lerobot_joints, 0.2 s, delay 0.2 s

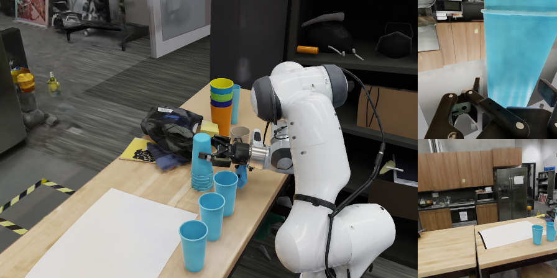R joints -50 35 -17 -120 105 75 -152, 471 -389 158, 93 34 17, -34 94 0, 89. Camera 5 686 923, 32 -79 -53, -93 -37 0
{"j1.pos": -49.9, "j2.pos": 35.3, "j3.pos": -17.0, "j4.pos": -119.9, "j5.pos": 104.6, "j6.pos": 74.5, "j7.pos": -152.4, "grip.pos": 100}

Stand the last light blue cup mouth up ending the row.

{"j1.pos": -49.9, "j2.pos": 35.7, "j3.pos": -17.0, "j4.pos": -119.2, "j5.pos": 104.4, "j6.pos": 74.3, "j7.pos": -152.4, "grip.pos": 100}
